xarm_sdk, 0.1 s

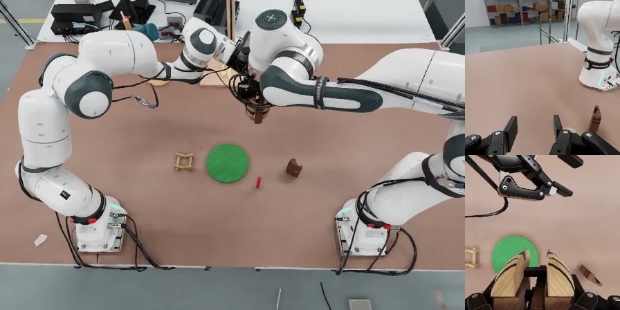R 290 -98 369, 10 1 -99, 3 -100 -1, 83. L 437 -146 315, -29 -83 -47, -95 32 2, 48. Camera -281 -27 1123, 44 2 -90, 2 -100 -1
right.set_servo_cartesian([290.2, -98.0, 369.5, -179.5, -5.9, 1.5])
right.set_gripper_position(789)
left.set_servo_cartesian([436.9, -145.7, 314.6, 177.4, -62.2, -106.4])
left.set_gripper_position(452)

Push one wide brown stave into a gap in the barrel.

right.set_servo_cartesian([284.3, -100.4, 368.8, -179.6, -6.4, 9.5])
right.set_gripper_position(415)
left.set_servo_cartesian([439.7, -177.3, 289.8, 178.5, -63.6, -108.4])
